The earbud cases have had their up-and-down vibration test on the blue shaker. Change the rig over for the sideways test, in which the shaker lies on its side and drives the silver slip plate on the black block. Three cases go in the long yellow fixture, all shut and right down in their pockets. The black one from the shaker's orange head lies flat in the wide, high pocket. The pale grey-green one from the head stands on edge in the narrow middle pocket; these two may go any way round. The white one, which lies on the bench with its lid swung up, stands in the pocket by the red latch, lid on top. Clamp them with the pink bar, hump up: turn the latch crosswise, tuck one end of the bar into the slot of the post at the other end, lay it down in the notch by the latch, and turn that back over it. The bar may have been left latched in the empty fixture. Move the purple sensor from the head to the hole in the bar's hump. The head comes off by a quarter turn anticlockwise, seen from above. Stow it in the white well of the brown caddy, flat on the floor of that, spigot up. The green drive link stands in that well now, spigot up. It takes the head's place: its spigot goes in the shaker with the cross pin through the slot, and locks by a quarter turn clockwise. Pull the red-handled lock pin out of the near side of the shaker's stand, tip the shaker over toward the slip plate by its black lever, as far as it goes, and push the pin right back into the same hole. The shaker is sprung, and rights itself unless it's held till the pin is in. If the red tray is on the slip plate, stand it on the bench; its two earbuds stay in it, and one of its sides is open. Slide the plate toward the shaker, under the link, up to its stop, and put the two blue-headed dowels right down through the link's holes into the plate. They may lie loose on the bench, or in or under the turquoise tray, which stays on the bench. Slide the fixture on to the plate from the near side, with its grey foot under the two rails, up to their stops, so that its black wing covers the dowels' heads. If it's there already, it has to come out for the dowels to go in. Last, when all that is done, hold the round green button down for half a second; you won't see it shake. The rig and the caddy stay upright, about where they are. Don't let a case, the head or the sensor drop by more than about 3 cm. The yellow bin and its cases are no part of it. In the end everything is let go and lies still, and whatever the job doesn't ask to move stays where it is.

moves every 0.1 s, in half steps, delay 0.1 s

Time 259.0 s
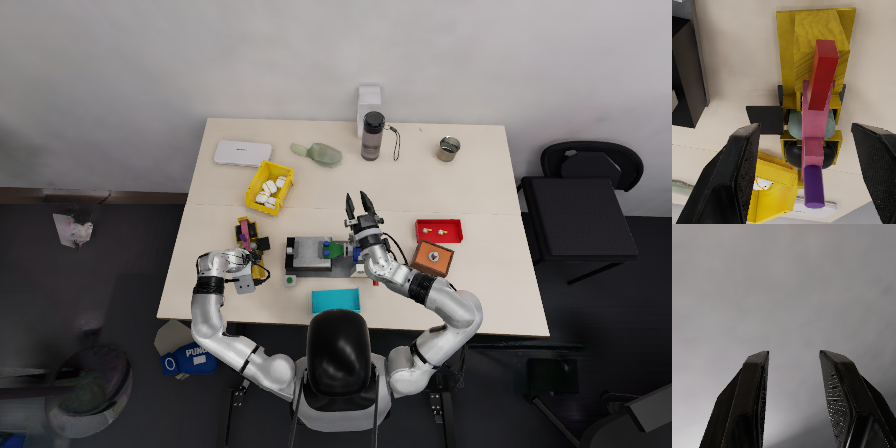C565 R507668350474496596404487473029e557662281 L431741331497596527402502481052e428688278

L493530488488492499500
L492524492492494500500
L492520494494494500500
L492518492494496500500
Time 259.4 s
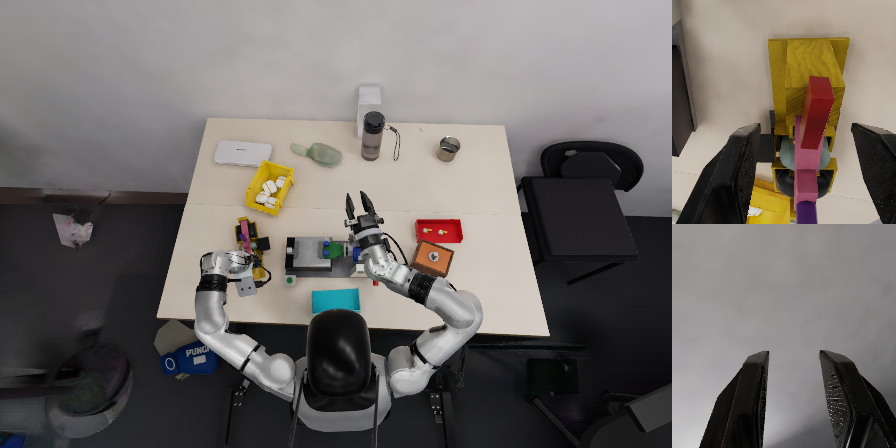C565 R507668350474496596404487473029e557662281 L430745329496598521402501479052e429690280

L492518494494494502500
L492518494494494502500
L492516494494494502500
L494508496
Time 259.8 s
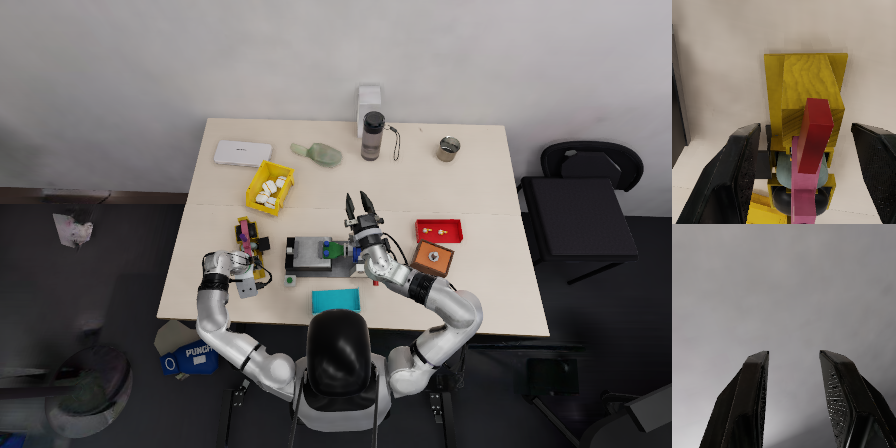C565 R507668350474496596404487473029e557662281 L430748328496598518403500477052e429691281

L494504498
L496502498
L496502498
L496502498
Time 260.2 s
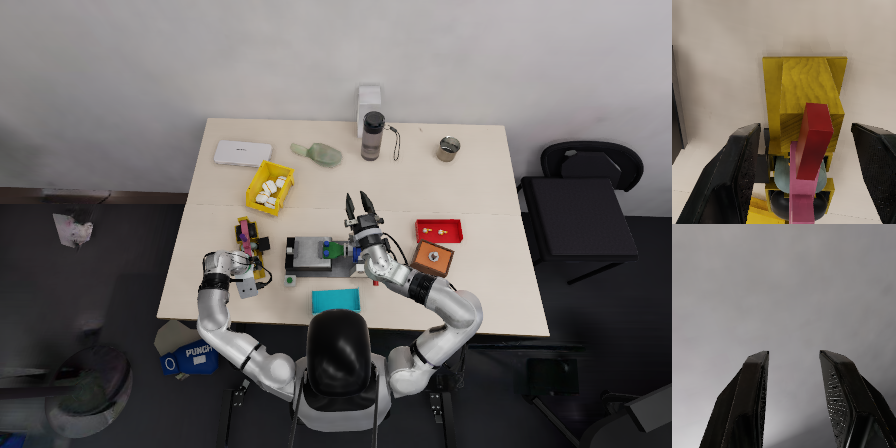C565 R507668350474496596404487473029e557662281 L430749328495598517403500477052e429691281

L496502498
L496502500
hold
hold
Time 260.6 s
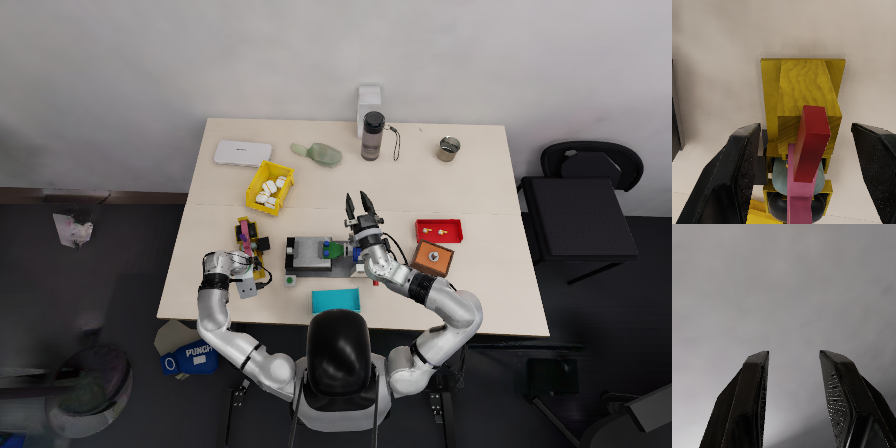C565 R507668350474496596404487473029e557662281 L429749328495598517403499476052e429691281

hold
hold
L500514502
L500524504
L500526506
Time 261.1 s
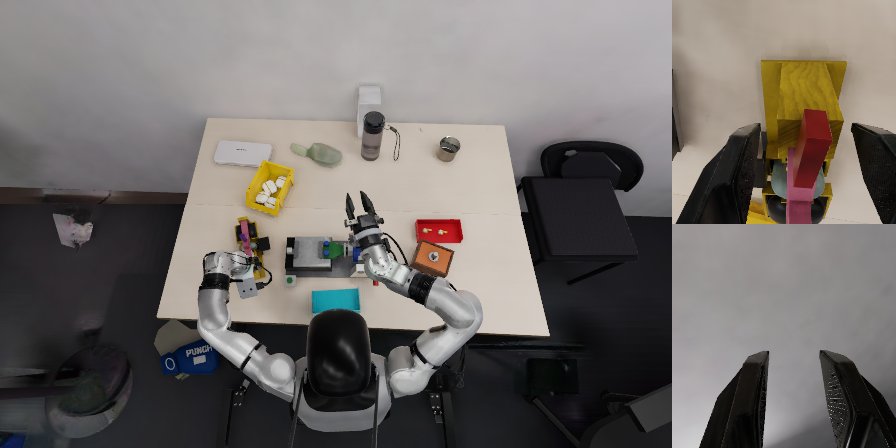C565 R507668350474496596404487473029e557662281 L430751328496599516403500475052e429692281

L498520506
L498518506
L496516506
L496516506
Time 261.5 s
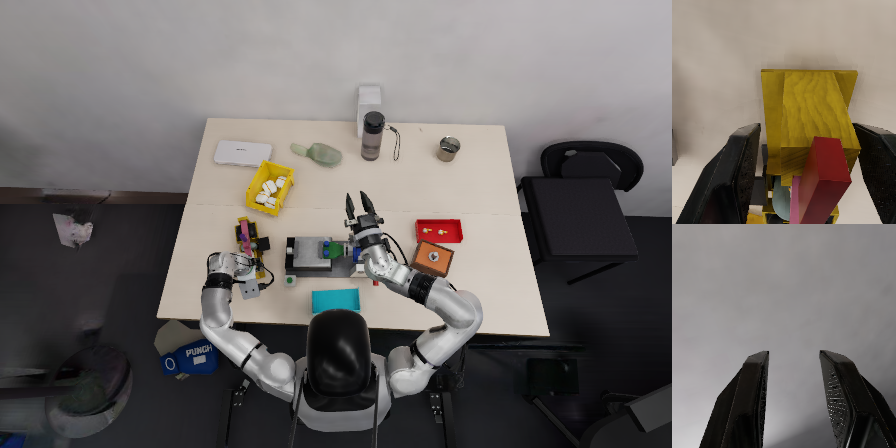C565 R507668350474496596404487473029e557662281 L430755328496599516403500476052e430694282

L494510504
L496510502
L496510502
L498508502
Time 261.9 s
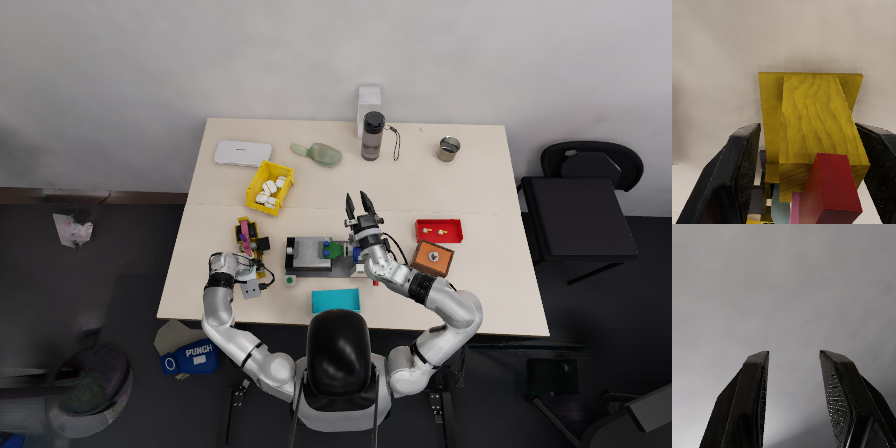C565 R507668350474496596404487473029e557662281 L430757329496599516403500475052e430695283

L498504502
L496500500502500502460
L496500500502500502460
L498500500502502500468
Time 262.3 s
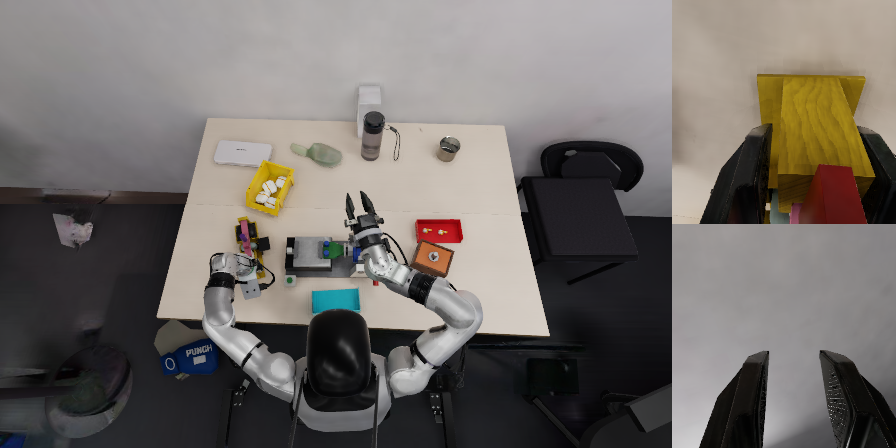C565 R507668350474496596404487473029e557662281 L429758329495598517403500475032e430695283

L498500500500502500475
L500498500500500500474
L500500500500500500474
hold
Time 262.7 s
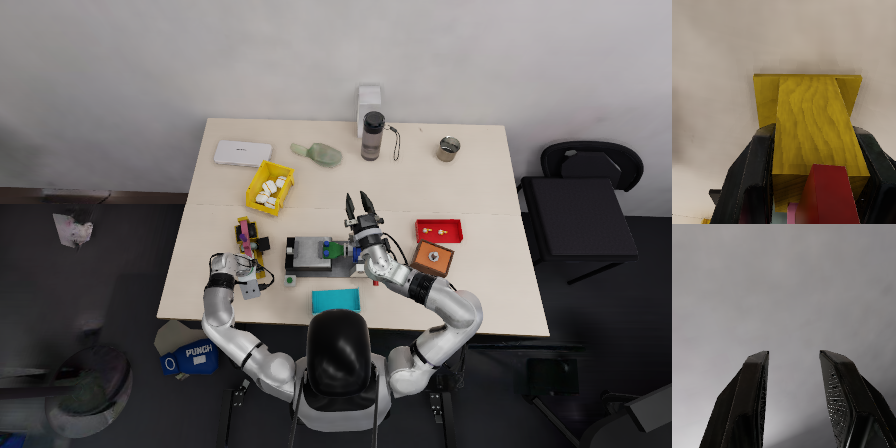C565 R507668350474496596404487473029e557662281 L429758329495598517403500475032e430695283

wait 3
L500480500
L500460500
L520436491500504500490
L541420490504506502490
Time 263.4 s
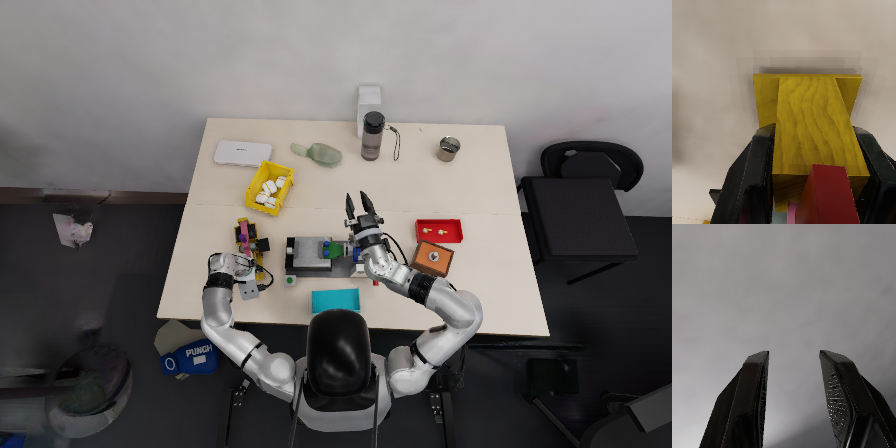C565 R507668350474496596404487473029e557662281 L429753327494599515403497476032e430693281

L569416483504506500490
L587420480504506498490
L595426474502504498490
L595432470
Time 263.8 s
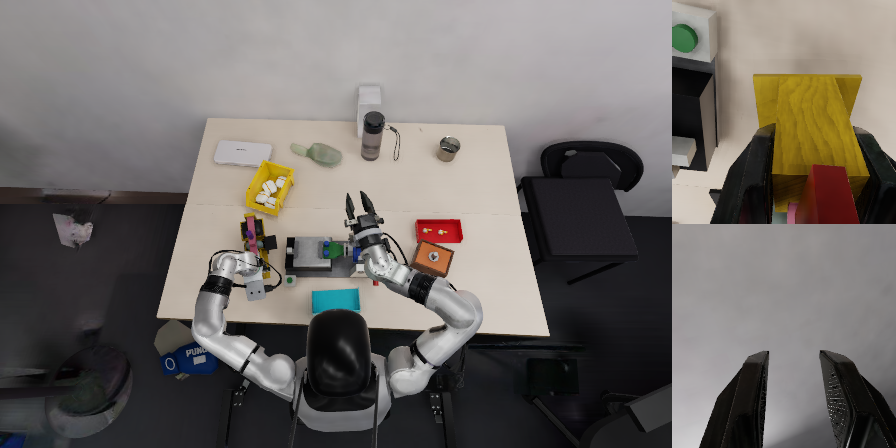C565 R507668350474496596404487473029e557662281 L441739323492598517402495480032e428687278

L591448470500502500490
L585464470498504502490
L569476475
L569490473500508502490
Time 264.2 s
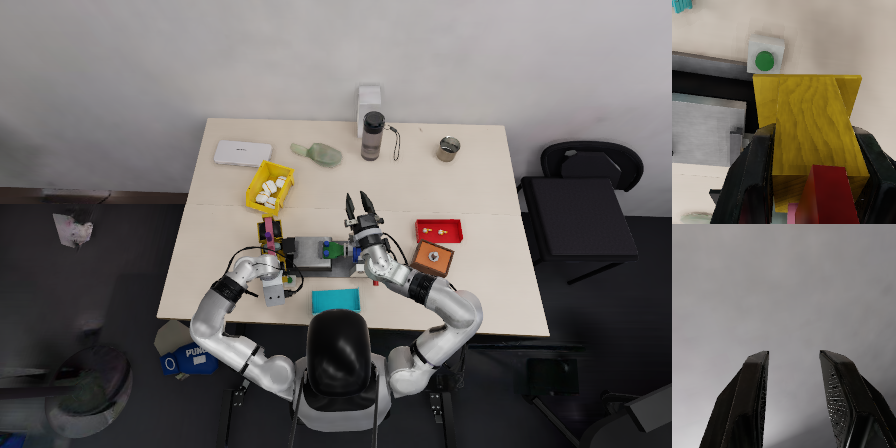C565 R507668350474496596404487473029e557662281 L456733318491598515402494483032e429684278

L563500471502512502490
L563504471504516502490
L543500484504510500490
L533500490506508500490
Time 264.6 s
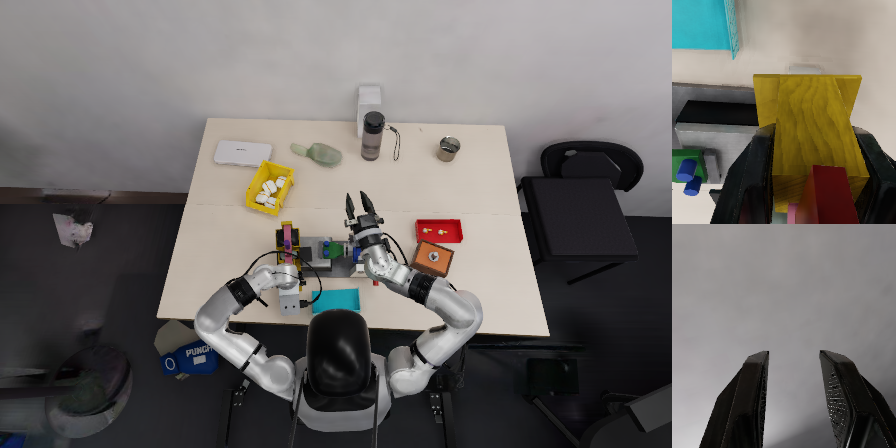C565 R507668350474496596404487473029e557662281 L465735312491599515401492491032e431683281

L528502491506508500490
L529506489506510502490e514484509
L524504493506508502490e514482507
L516504495504506502490
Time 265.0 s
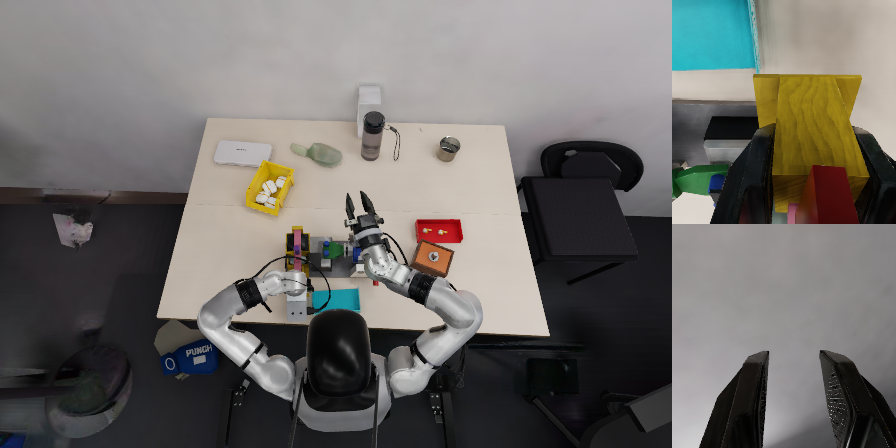C565 R507668350474496596404487473029e557662281 L470736310491598517400492496032e433682283

L512508495
L514504499504506500490
L514504499504506500490
L514502499504506500490
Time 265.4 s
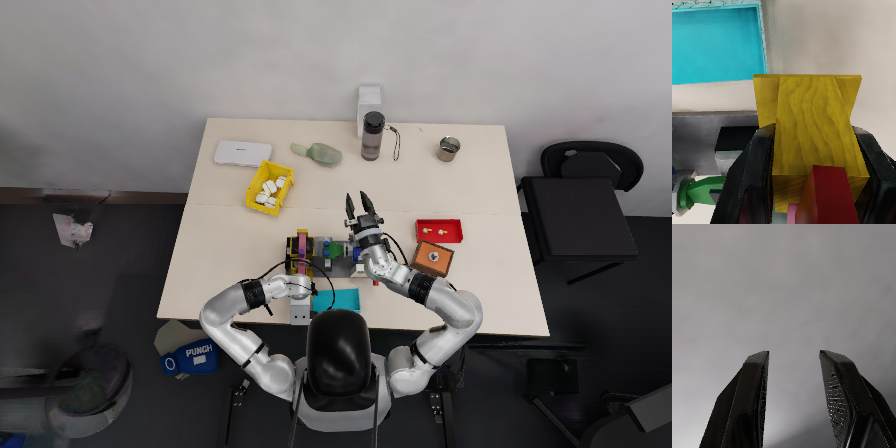C565 R507668350474496596404487473029e557662281 L472738308491598515400491499032e434681284

L510500500e510486504
L506498504e508486502
L502496506
L502498504
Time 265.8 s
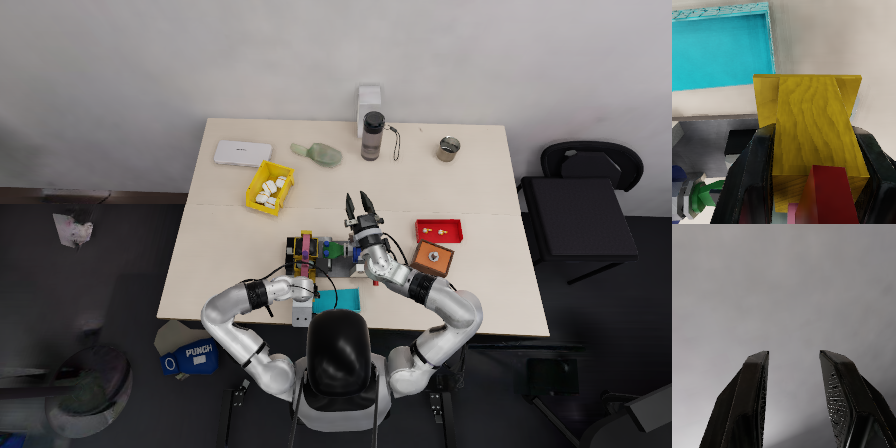C565 R507668350474496596404487473029e557662281 L473738307491598516400491501032e435680284

L504496504
L504496504
L502496504
L502496506
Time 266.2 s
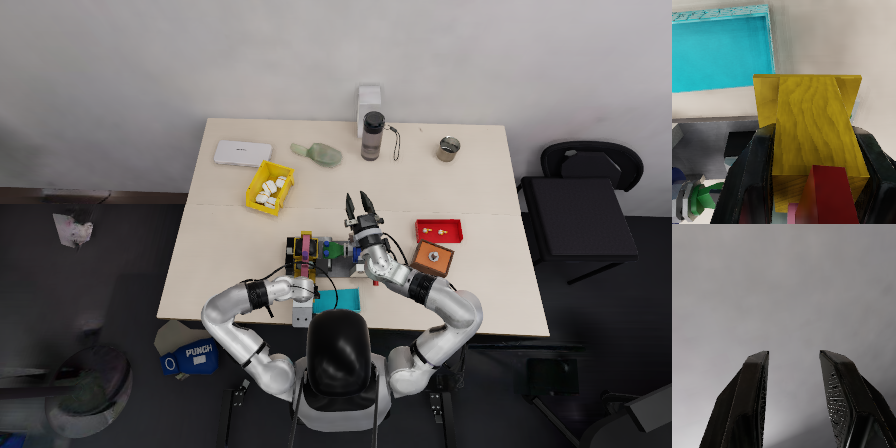C565 R507668350474496596404487473029e557662281 L473738307491598516400491500032e436680284

L502496504
L500498504
L500498502
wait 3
L500506502504500502490
L500512504508500502490
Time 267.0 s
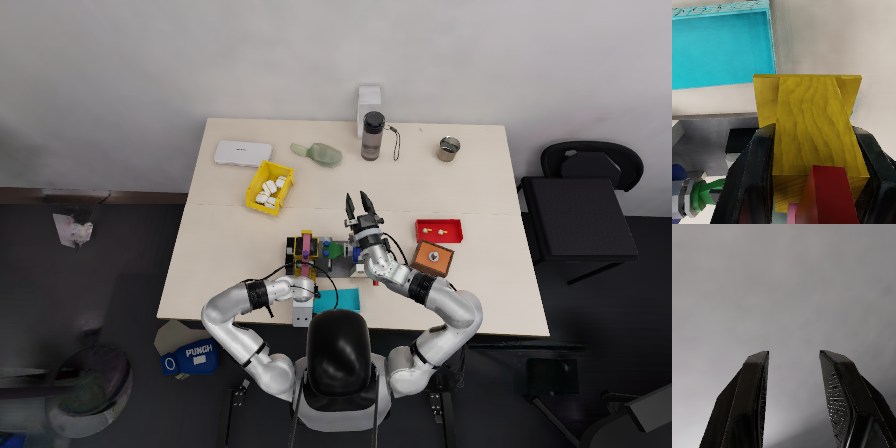C565 R507668350474496596404487473029e557662281 L473738308491598518400491500032e436680284

L500514502506500502490
L500516498
L502512496
L506510496
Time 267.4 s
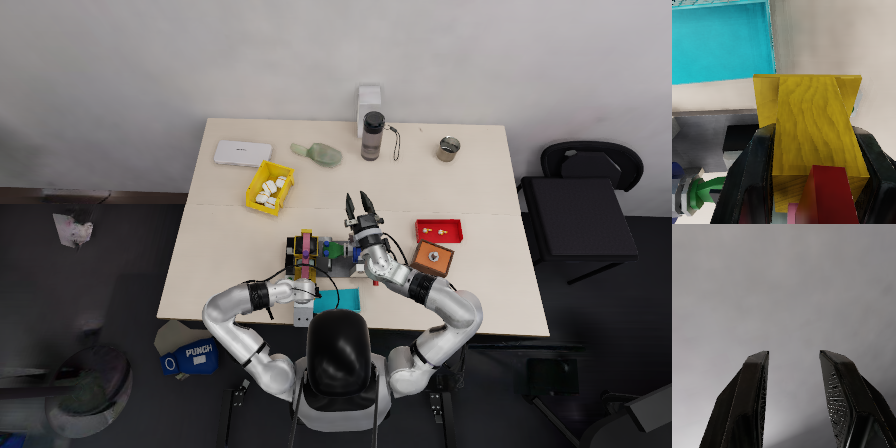C565 R507668350474496596404487473029e557662281 L474740308490597521400490500032e436680285

L508506496
L508506494
L504506496498500498490
L502508494498500494490
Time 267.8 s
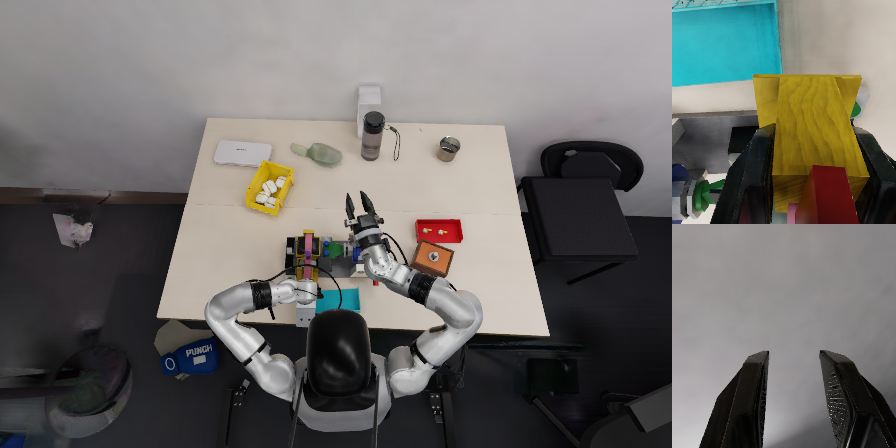C565 R507668350474496596404487473029e557662281 L475740308491597521400490500032e436681285

L498510496498502490490
L494512496499502488490
L494514496498504490490
L494514496498504494490
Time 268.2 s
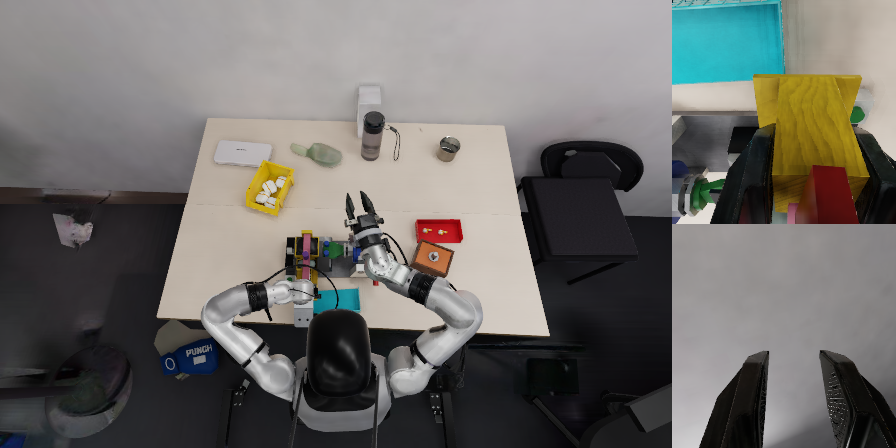C565 R507668350474496596404487474029e557662281 L474741309497598521400497499032e434682284

L498512494
L496508494
L498506494
L498504494
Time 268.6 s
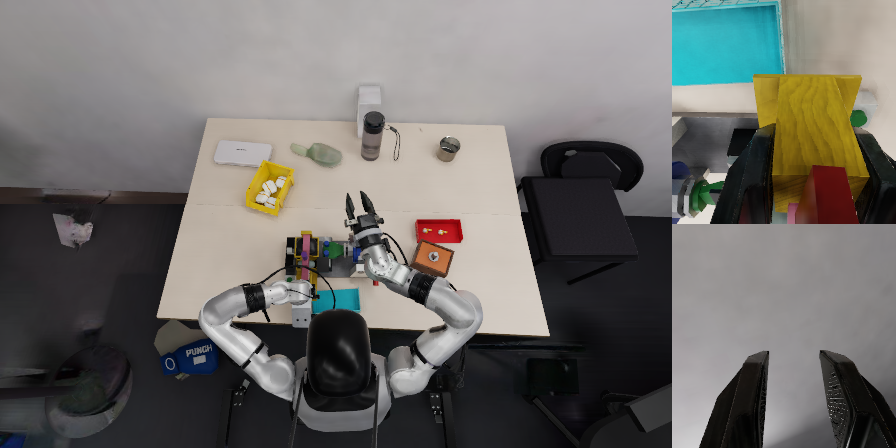C565 R507668350474496596404487474029e557662281 L474742309499598521400499500032e433682283

L498504494
L498504494
L500504496
L500504498
hold
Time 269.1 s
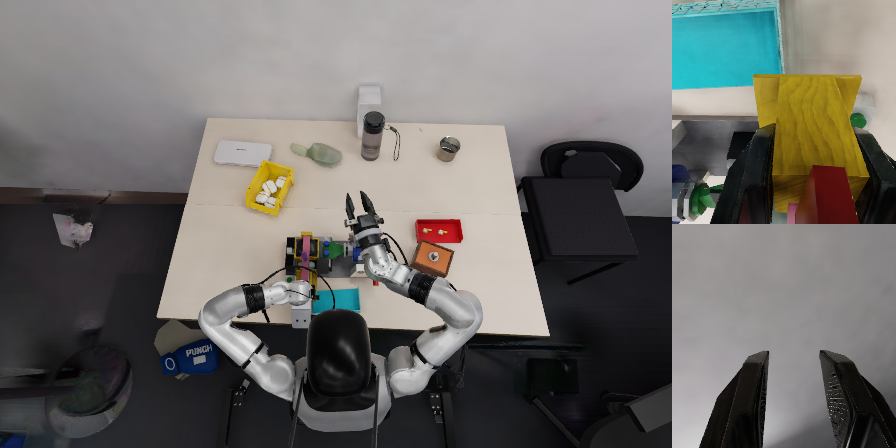C565 R507668350474496596404487474029e557662281 L474743308499598520400498501032e433682283

hold
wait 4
L500500506
L501500514
L501500518
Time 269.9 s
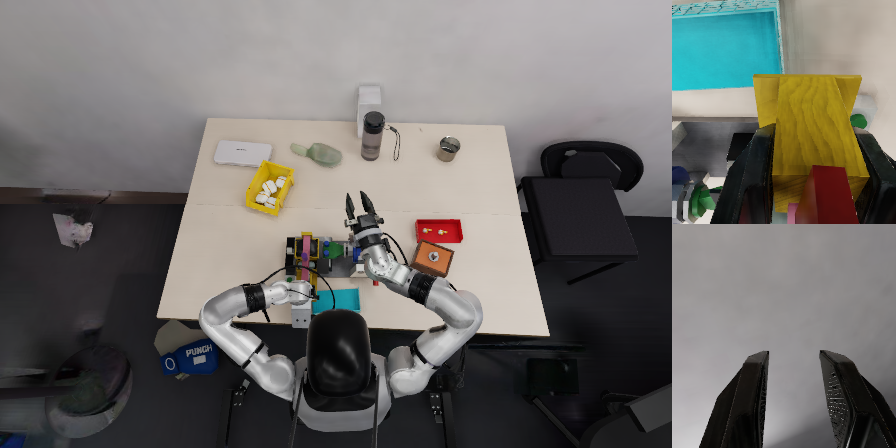C565 R507668350474496596404487474029e557662281 L474743309499598520400498501032e434682283

L501500520
L499500520
L499500520
L499500526
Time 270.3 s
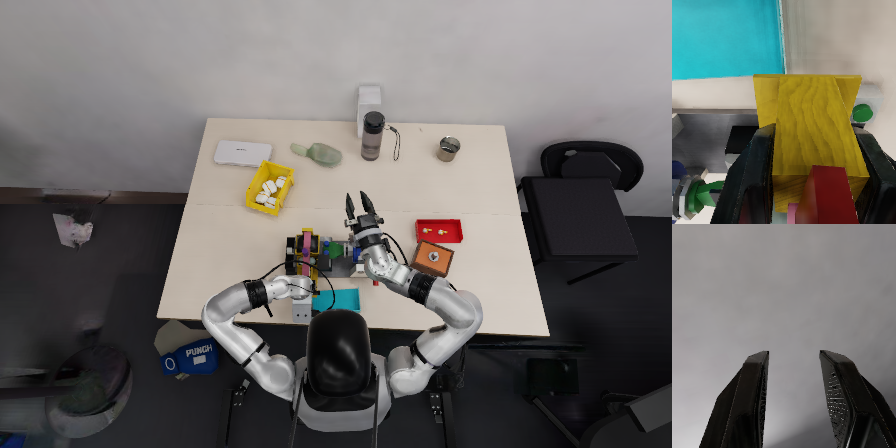C565 R507668350474496596404487474029e557662281 L474743312499598520400498501032e435683285

L501500532
L500500534
L499500530
L499500524
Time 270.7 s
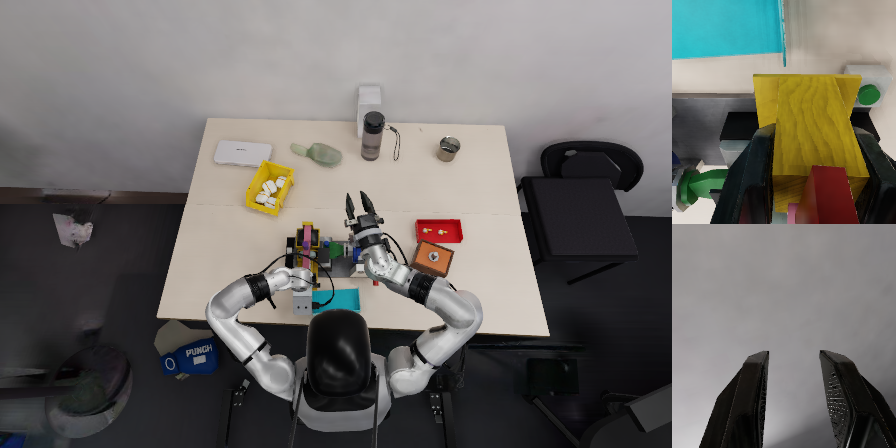C565 R507668350474496596404487474029e557662281 L474743318498598521400498501032e437683287

L499500516
L499502514
L499502514
L499500514
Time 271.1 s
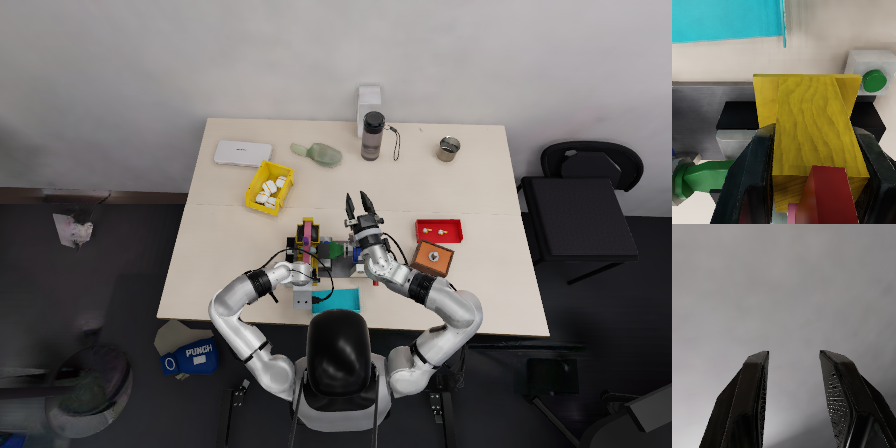C565 R507668350474496596404487474029e557662281 L474743321499598521400498501032e438683288

L499502514
L499502514
L500502510
L500502506
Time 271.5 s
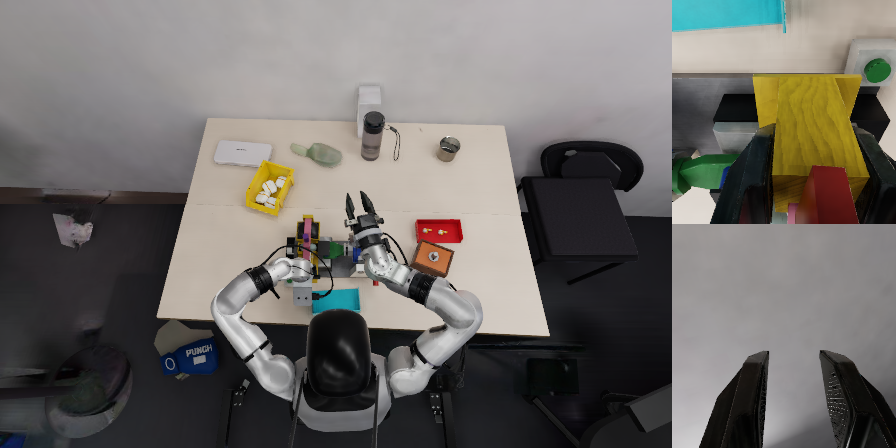C565 R507668350474496596404487474029e557662281 L474743322499598520400499501032e439683289

L500502506
L500502506
L498502506
L498502506
L500502506
L500502506
L500502506
L498502506
L498502506
L500502506
L500502506
L498502506502496500525
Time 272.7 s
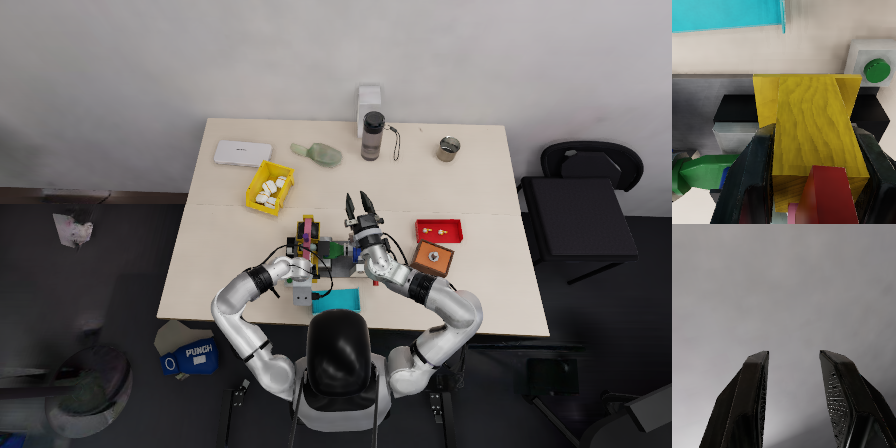C565 R507668350474496596404487474029e557662281 L474743322499598520400499502032e439683289

L498502506502496500525
L500502498500498500519
L500502494
L500502494
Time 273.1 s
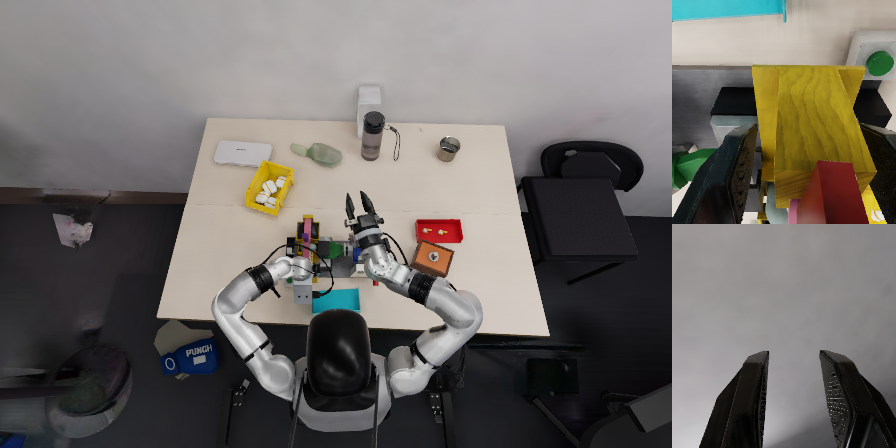C565 R507668350474496596404487474029e557662281 L474743324499598522400499500055e439683289

L500502496
hold
L500472492
L501444486
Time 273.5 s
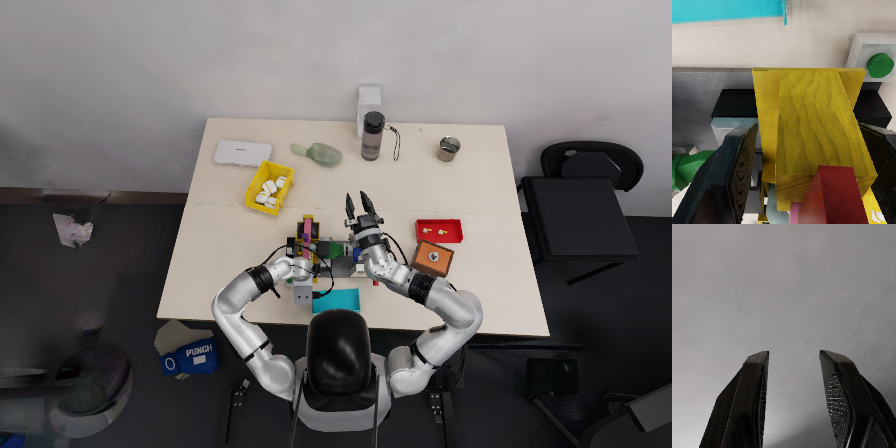C565 R507668350474496596404487474029e557662281 L474742323498598522400498500055e439682288

L503422482
L505420480
L499420484494498492500
L493420488493494486500
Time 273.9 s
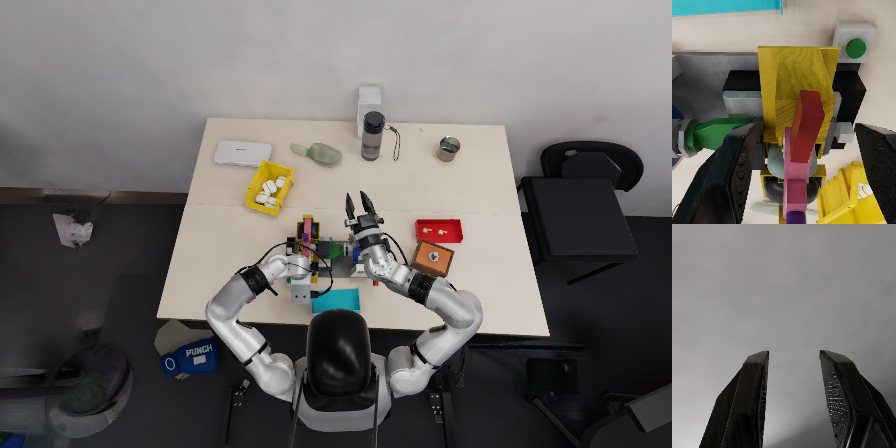C565 R507668350474496596404487474029e557662281 L473728321498598522400498500055e437678284

L466444498491488476487
L444470505489484471487
L447488510493486476493
L460516508495490478468
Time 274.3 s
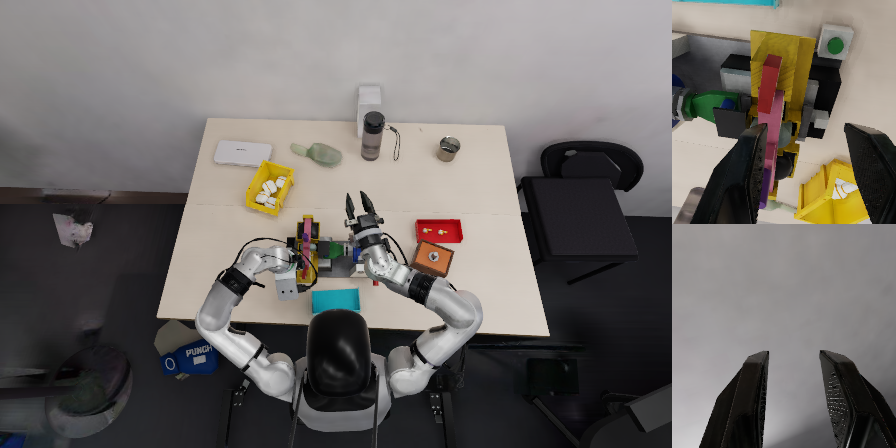C565 R507668350474496596404487474029e557662281 L464721321509598517401511489043e433678280

L462542508495492478469
L457552510495492482482
L474558509497494484491
L490564508497494484493
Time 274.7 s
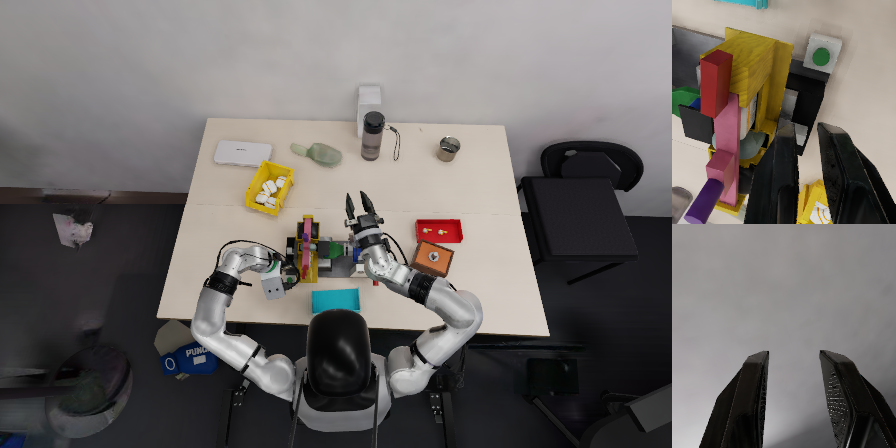C565 R507668350474496596404487474029e557662281 L458731322520597512404522482008e430682279

L498566506497494486500
L500542508500496490500
L504534508502498492496
L506530506500498492500
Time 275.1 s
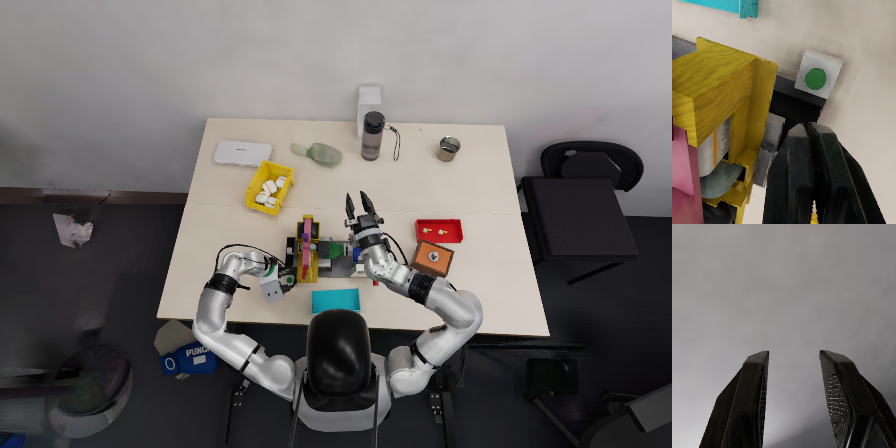C565 R507668350474496596404487474029e557662281 L458741322527596510406528479000e429687279

L504532504498498494500
L504526506500498494500
L502520506
L504516506502498496500
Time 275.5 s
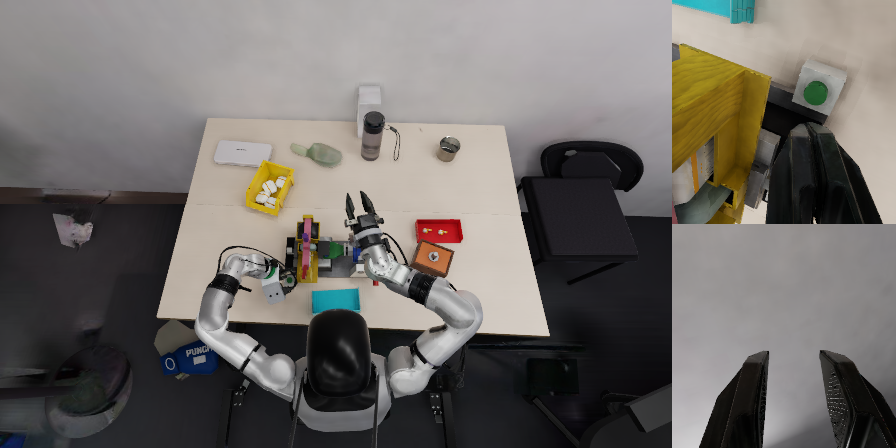C565 R507668350474496596404487474029e557662281 L459747321530595509407531478000e429689280

L504514506
L504514504500498496500
L502514504
L502512504500498496500
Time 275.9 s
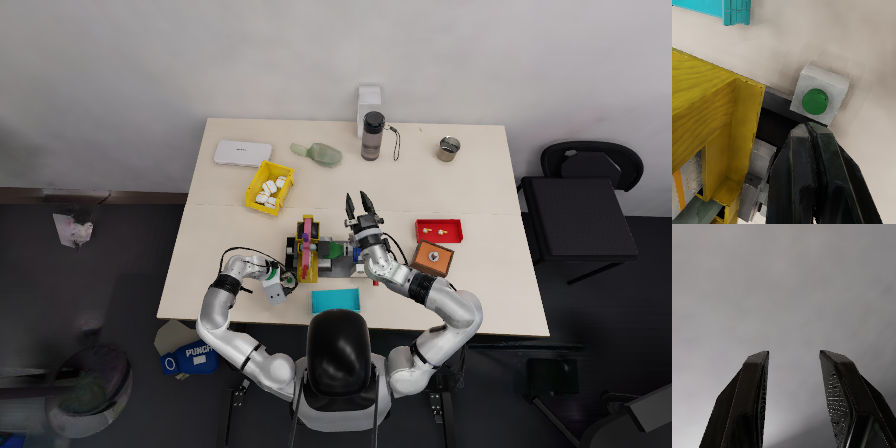C565 R507668350474496596404487474029e557662281 L459750321531595508408532477000e429691281

L502506504
L502500506
L502498506
L502498504
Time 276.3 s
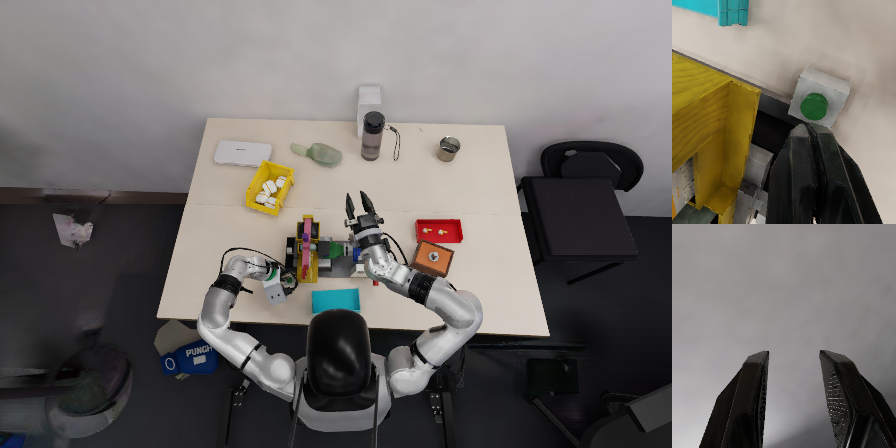C565 R507668350474496596404487474029e557662281 L459751322532594508408533477000e429692281

L502498504
L500498502
hold
hold
hold
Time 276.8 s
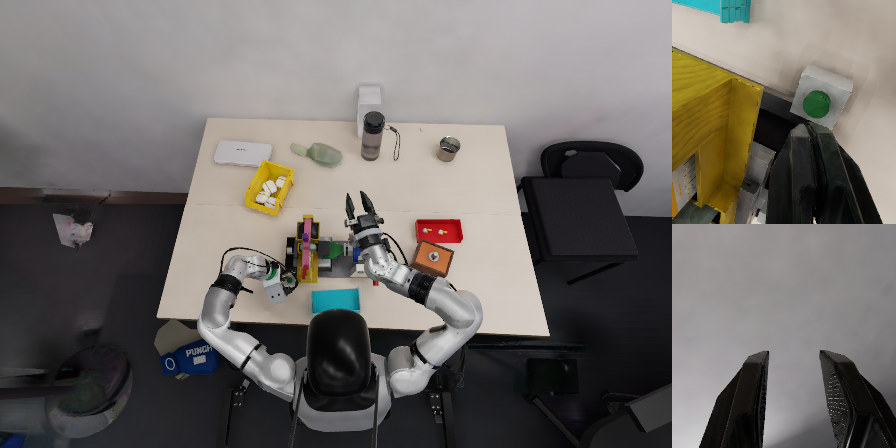C565 R507668350474496596404487474029e557662281 L459751322532594509409533477000e429692281

hold
L500510500
L500518500
L500522500502498500500
L502516502
L502514502
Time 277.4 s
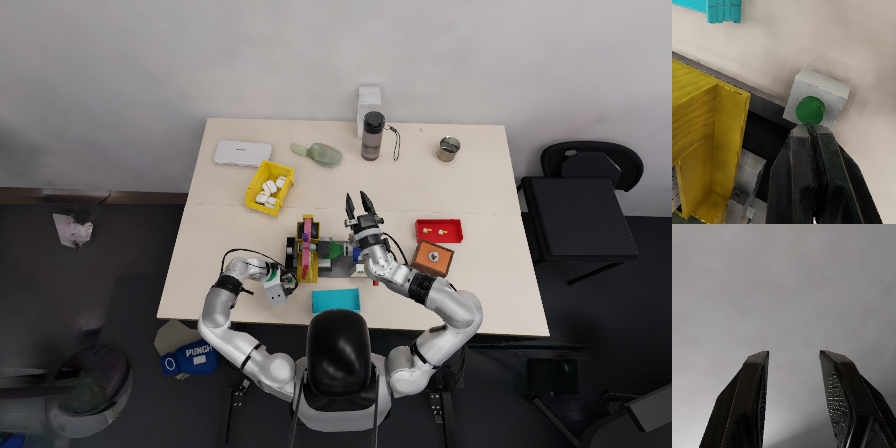C565 R507668350474496596404487474029e557662281 L459754322532594510409534475000e429693281

L502514500
L504516500
L504516500
L504512498
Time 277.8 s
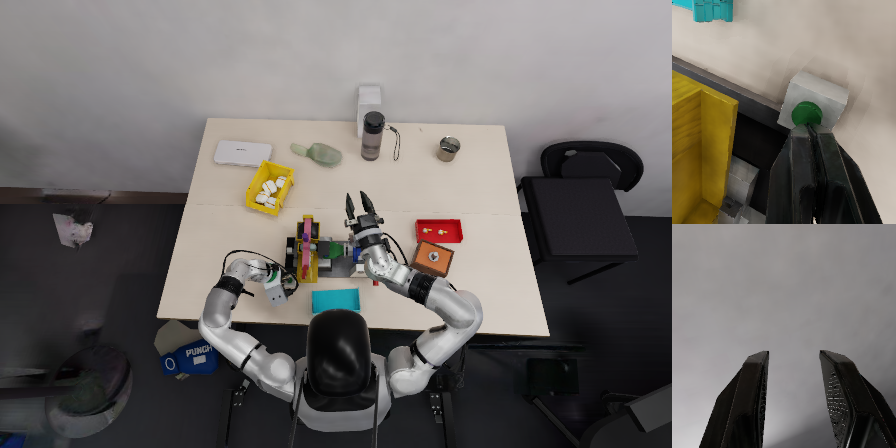C565 R507668350474496596404487474029e557662281 L459757322533594510409534476000e429694281

L500506498
L500506498
L500506496
L500506496
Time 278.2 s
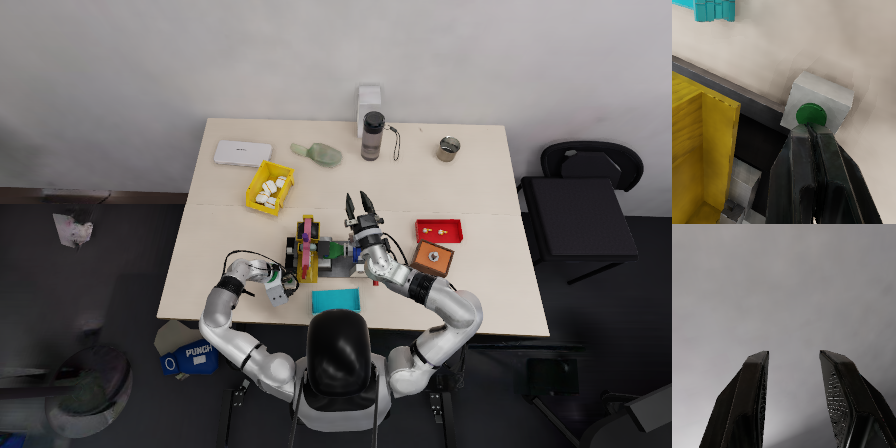C565 R507668350474496596404487474029e557662281 L460757322533594511409535476000e429694281

L500506496
L498506496
L500506496
L500506496
L498504498
L498504498
L498504496
L500504496
L500506496
L498504498
L498504498
L498504498
L498504498
L498504498
L498486496
L498466496
L490440494
L490422494
L475422481500502496520
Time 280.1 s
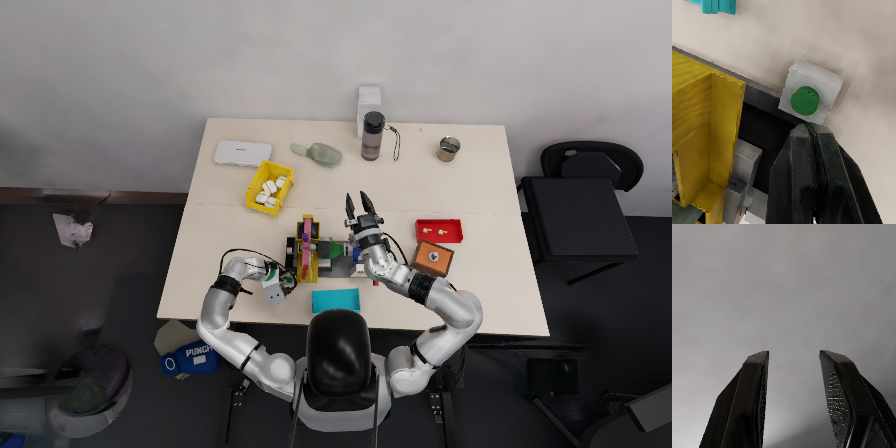C565 R507668350474496596404487474029e557662281 L457749322530595511408532476000e428691279

L457432468500502496520
L453452468500502496540
L469470477498504496532
L479480483500502496518
